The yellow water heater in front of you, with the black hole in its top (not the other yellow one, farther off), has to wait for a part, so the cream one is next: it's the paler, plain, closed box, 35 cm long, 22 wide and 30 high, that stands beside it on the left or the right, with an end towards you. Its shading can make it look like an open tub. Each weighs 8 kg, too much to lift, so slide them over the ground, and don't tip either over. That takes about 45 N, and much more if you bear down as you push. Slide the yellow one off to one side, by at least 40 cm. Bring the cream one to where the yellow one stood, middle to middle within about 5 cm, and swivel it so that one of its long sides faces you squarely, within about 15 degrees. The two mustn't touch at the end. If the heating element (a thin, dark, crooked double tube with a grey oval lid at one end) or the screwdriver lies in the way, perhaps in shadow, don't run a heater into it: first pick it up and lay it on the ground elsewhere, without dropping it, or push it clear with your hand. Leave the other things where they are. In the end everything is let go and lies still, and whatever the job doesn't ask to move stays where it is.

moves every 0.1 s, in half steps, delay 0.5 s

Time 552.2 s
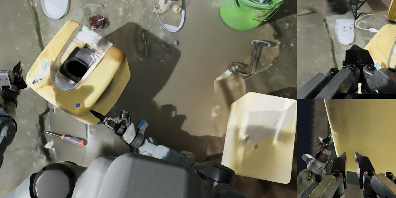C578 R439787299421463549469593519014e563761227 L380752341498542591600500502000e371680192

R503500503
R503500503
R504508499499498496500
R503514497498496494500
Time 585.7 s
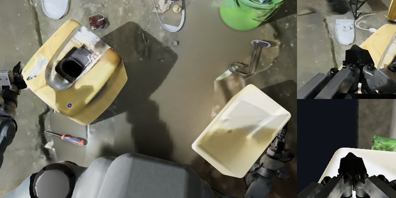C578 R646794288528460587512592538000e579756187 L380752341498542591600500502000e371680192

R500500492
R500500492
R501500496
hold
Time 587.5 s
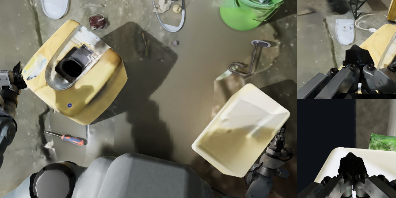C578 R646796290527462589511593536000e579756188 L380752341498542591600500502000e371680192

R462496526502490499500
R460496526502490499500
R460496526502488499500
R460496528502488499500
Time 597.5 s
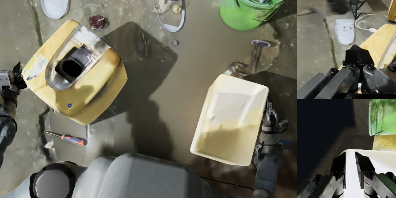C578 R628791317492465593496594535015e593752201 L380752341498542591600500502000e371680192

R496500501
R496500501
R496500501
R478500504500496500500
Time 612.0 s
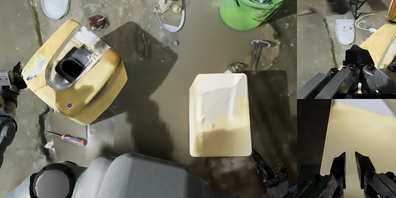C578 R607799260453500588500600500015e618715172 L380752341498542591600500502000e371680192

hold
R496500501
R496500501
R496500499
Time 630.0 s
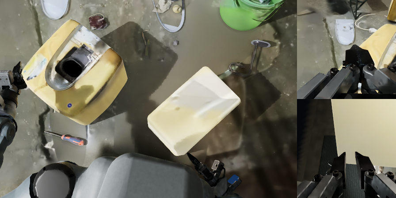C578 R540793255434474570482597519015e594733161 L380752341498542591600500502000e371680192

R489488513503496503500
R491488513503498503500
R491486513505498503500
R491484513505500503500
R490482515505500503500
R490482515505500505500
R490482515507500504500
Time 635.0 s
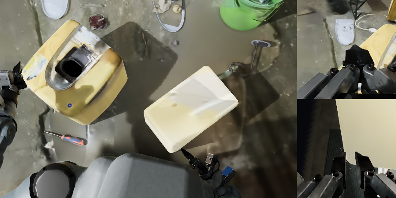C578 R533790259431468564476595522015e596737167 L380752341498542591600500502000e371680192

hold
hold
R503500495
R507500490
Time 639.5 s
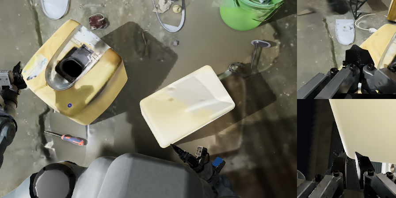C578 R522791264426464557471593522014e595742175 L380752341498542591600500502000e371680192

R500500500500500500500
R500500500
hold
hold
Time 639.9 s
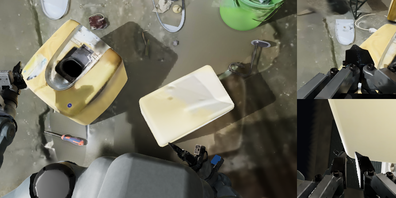C578 R521790265425464555471593522014e596743177 L380752341498542591600500502000e371680192

hold
hold
R503500495
R505500488
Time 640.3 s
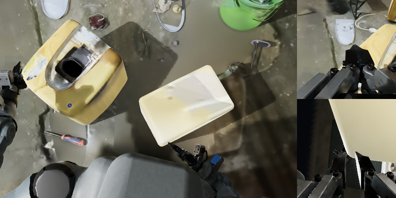C578 R520790266425464555471593522015e596743177 L380752341498542591600500502000e371680192

R503508489499496498500
R498518494497494497500
R493514506
R492506515
R495494518502500501500
R499486517503502503500
R499484519505502505500
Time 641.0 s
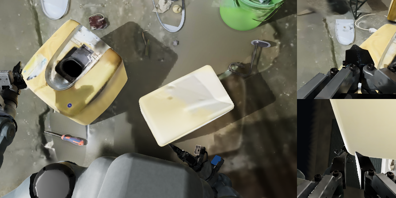C578 R521791264424464555471593521015e596743177 L380752341498542591600500502000e371680192

R500482521505504505500
R498480523505504503500
R499478525505504503500e504502513
R501476525505504505500e504504513
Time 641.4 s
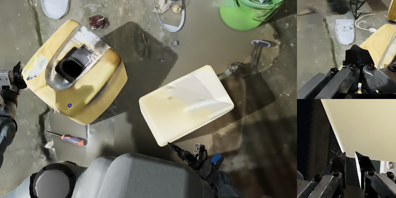C578 R520792266423465554472594520015e596743178 L380752341498542591600500502000e371680192

R501476525507504504500
R499478527508504506500
R499478527506504507500
R498478528506504507500
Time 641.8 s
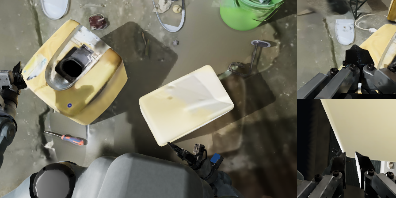C578 R520792266423465554471594520015e596744178 L380752341498542591600500502000e371680192

R500500500500500500500
R500500500500500500500
R510498497
R507498496
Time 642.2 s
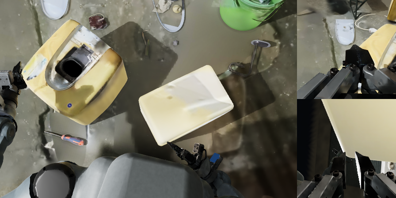C578 R519792266424465554471593520015e596744179 L380752341498542591600500502000e371680192

R503500497
R502502499
hold
R499506496499500498500
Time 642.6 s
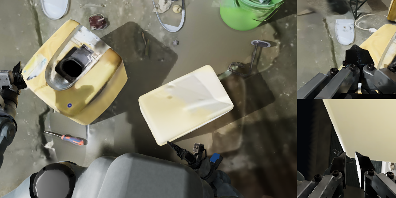C578 R520791267424464554470593521015e596744179 L380752341498542591600500502000e371680192

R496512493498500494500
R495502504499502498500
R499488517502502501500
R499484519
R501488516503502503500
R501486516505504503500
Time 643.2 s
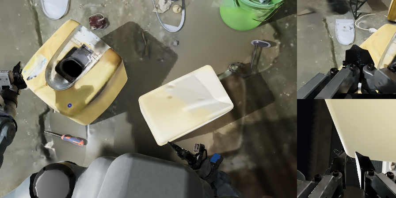C578 R520792266424464555471593521015e596744179 L380752341498542591600500502000e371680192

R501484518505504503500
R500484521505504503500
R500482521505504503500
R498482523505504505500
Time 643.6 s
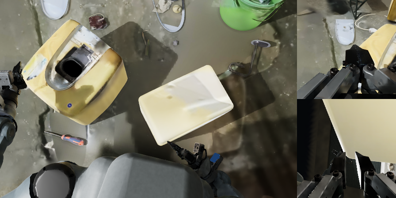C578 R520792267424465555471594520015e596744179 L380752341498542591600500502000e371680192

R496482524505502505500
R495482526505502505500
R493482527507502504500
R493482527508504506500
R493484527508504506500
R491484527505502505500e496512522
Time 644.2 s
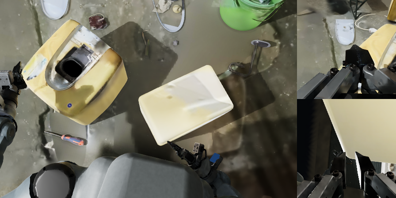C578 R519791267425464555471593521015e596744179 L380752341498542591600500502000e371680192

R491484527505502505500e498510521
R491484526505502505500
R493484525505502505500
R489484528505502503500
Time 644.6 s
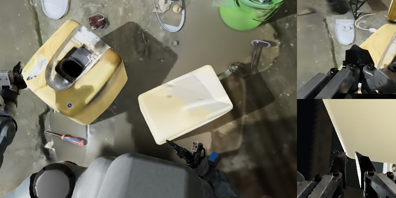C578 R518791268425462555469593522015e594745180 L380752341498542591600500502000e371680192

R489484528
R489484528
R489484528
R489484528
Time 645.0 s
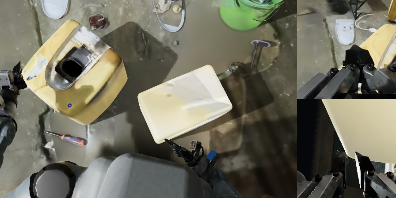C578 R517791269426460554468592523015e594747182 L380752341498542591600500502000e371680192

R491482527
R493488519502502501500
R493492512
R494496508502500501500
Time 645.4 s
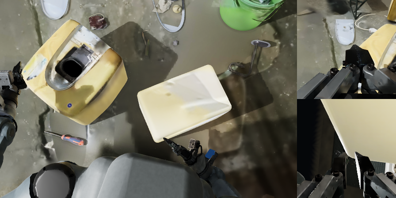C578 R515791271425460554468592523014e593747183 L380752341498542591600500502000e371680192

R493500504500498500500
R492502500
R491506496499498498500
R493506498
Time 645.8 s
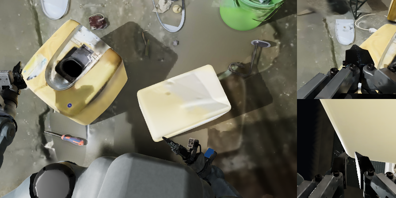C578 R515791271425461554468592523014e593748183 L380752341498542591600500502000e371680192

R496502499
hold
hold
hold
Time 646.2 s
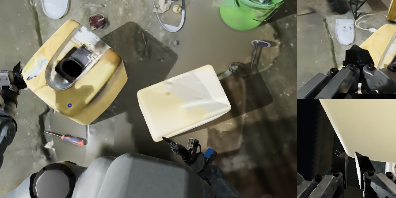C578 R514791271425460553467592522014e593748183 L380752341498542591600500502000e371680192

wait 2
R524494489496500495500
R552488479493502490500
R567484472490504488500
R565480479490506488509
R566476485491506490509
R566478489491504490506
R564478490491504490510
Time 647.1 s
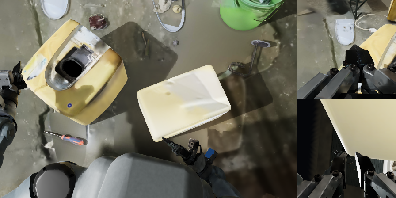C578 R516791270424464554470593521015e596745182 L380752341498542591600500502000e371680192

R566476491491504490509
R566478491490504488507
R566478491490504488511
R564478492491502490510
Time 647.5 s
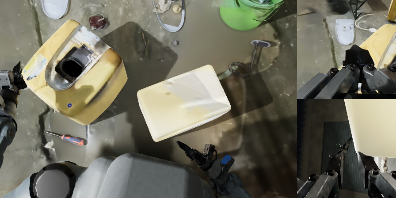C578 R530788267423474559479597515023e607733175 L380752341498542591600500502000e371680192

R559480494493502490506
R538486495496502493500
R529490494495502495510
R529490494495502495510
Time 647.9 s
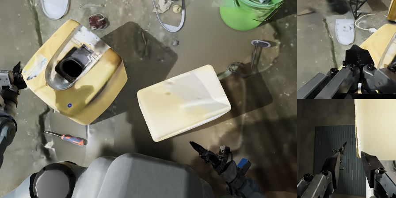C578 R542784266424483562487599510032e615721173 L380752341498542591600500502000e371680192

R532490495496502495506
R526492497497502497500
R520492496497500497500
R516492498
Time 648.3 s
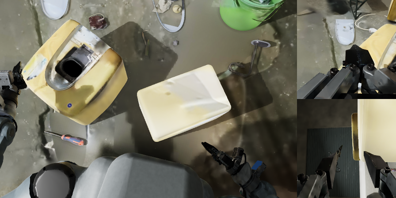C578 R554781265424492565494600505043e623708174 L380752341498542591600500502000e371680192

R514494498498502499500
R516494498497502497500
R515496496
R514496498e501488496
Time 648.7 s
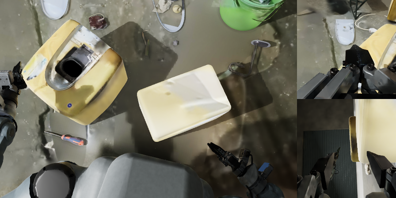C578 R560779264425497566497600502050e625702175 L380752341498542591600500502000e371680192

R508498500
R504498499
hold
hold
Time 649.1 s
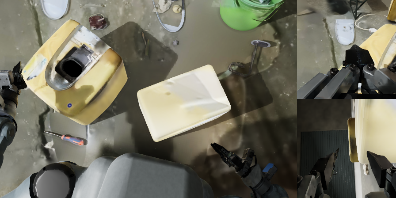C578 R563778264425499566499600501050e627698176 L380752341498542591600500502000e371680192

hold
hold
L511504501500504500500e499502502
L544514508500510500500e492510515
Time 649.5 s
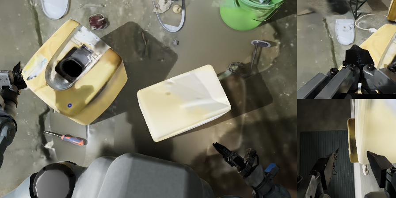C578 R564778264425499566500600500050e627697176 L380752341498542591600500502000e371680192

L588526518502520499500e485520534
L638532523503530497500e477530550
L676534520503540497500e475534563
L705530510506548498500e473536579
L723524492508554500500e474532591
L731518471509558502500e476526598
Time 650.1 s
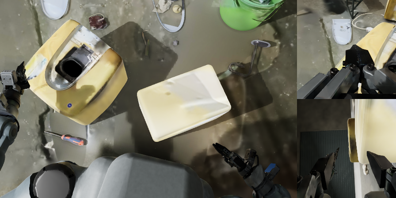C578 R564778264425499566499600500050e627697176 L385754342502542591600500497000e370682195

L728512447511560503500e480518606
L713506422512562505500e485506606
L686506403512562507500e490494603
L658504390512558507500e495486599
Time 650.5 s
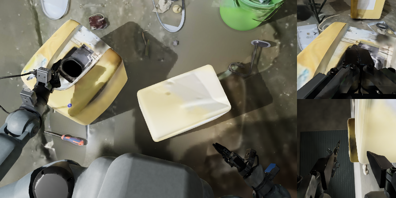C578 R564778264425499566499600500050e627697176 L422760345529538588595501468000e365688208

L627506383510554507500e499476590
L594508386509550508500e502470579
L564510396509542508500e504468565
L542510413507534509500e504470551
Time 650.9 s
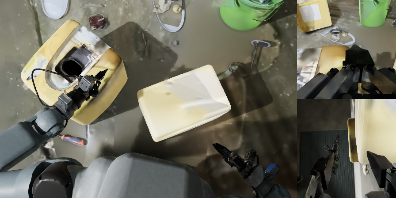C578 R564778264425499566499600500050e627697176 L466762334563533570572510431000e361690229

L524508433504526507500e504476536
L514502461503516503500e504484520
L506500484e500494508
L503498495
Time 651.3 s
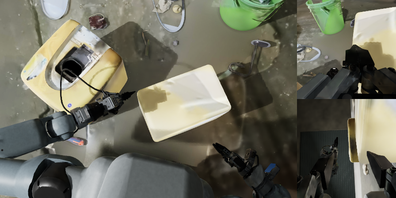C578 R564778264425499566499600500050e627697176 L490763311583532545540520411000e361686246

hold
hold
hold
L496522480501494498500
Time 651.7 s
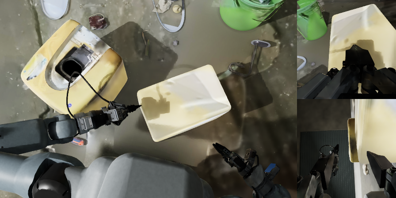C578 R564778264425499566499600500050e627697176 L494765300588535533525524406000e361682253

L491546463501490496500
L485564454496486495500
L489540476497490497500
L488540472497490497500
L488548466501490496500
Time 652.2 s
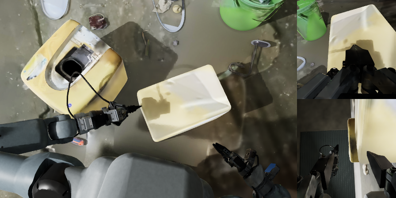C578 R564778264425499566499600500050e627697176 L495765299588534533525525407000e361683252

L486566452498488494500
L490542474499492498500
L495540468498492499500
L501542458499490496500
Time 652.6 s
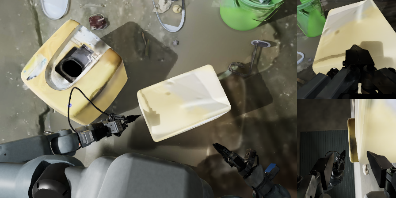C578 R564778264425499566499600500050e627697176 L493773292587531539532524409000e361694238

L502556441497488497500
L512548440498494499500
L522540438
L527534440
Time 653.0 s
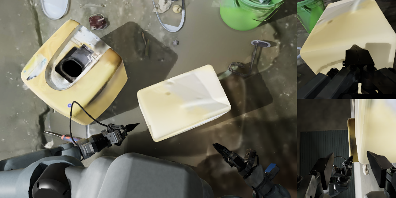C578 R564778264425499566499600500050e627697176 L492782285585528544538524411000e364702226

L543530452
L557526465
L554516476
L551510498
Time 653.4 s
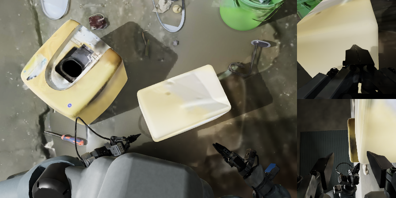C578 R564778264425499566499600500050e627697176 L494790274584526548543523413000e368709215

L552506514
L548498524
L540498518
L533498513
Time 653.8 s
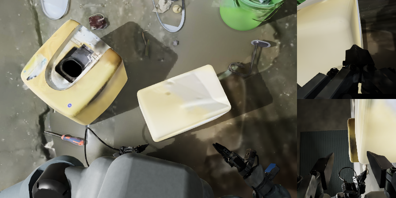C578 R564778264425499566499600500050e627697176 L503795266584526548543523413000e374717207

L515498515502498499500
L501498516502496501500
L494500516502496501500
L498498513
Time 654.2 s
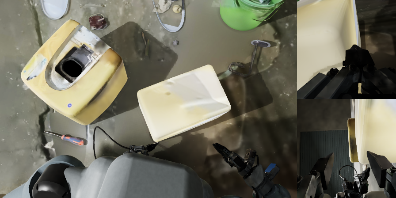C578 R564778264425499566499600500050e627697176 L512796268583527548543523413000e380724205

L498500513502496499500
L496500516
L494500516502496499500
L494500516
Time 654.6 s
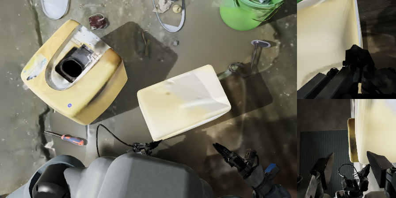C578 R564778264425499566499600500050e627697176 L515796270583527549544524413000e382726204

L494500516
L494500516
L494500516
L494500516
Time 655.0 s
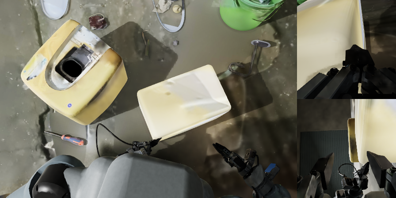C578 R564778264425499566499600500050e627697176 L514795272582526551546524414000e382727204

L494500514
L494500514
L494500514
L494500516
L494500516
L494500514
L494500514
L494500516
L494500516
L493492525504494501500
L491486534506492498500
L490484536506490498500
L487484541506490498500
L486482546506490498500
L485480548508490498500
L486478552508488498500
L482478555508488498500
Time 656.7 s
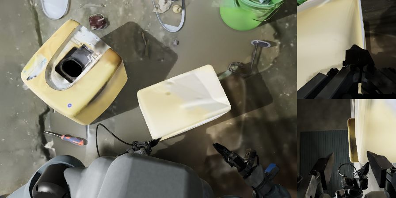C578 R564778264425499566499600500050e627697176 L514795272582526551546524414000e382727204

L481478557508488498500
L479476558510488497500
L477476559510488497500
L477478559508488498500
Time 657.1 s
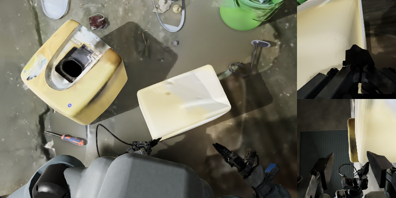C578 R564778264425499566499600500050e627697176 L514795272582526552547524415000e382727204

L477480557508488498500
L475480557508488498500
L471480558508488498500
L469480559508488500500
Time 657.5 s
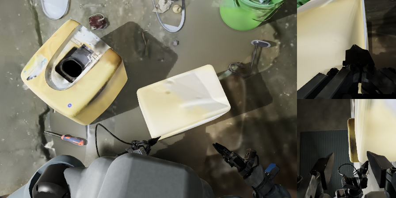C578 R564778264425499566499600500050e627697176 L513795274581525553548524416000e382726204

L469482559508490498500
L470482561507492496500
L468482563509492495500
L468484563509494495500
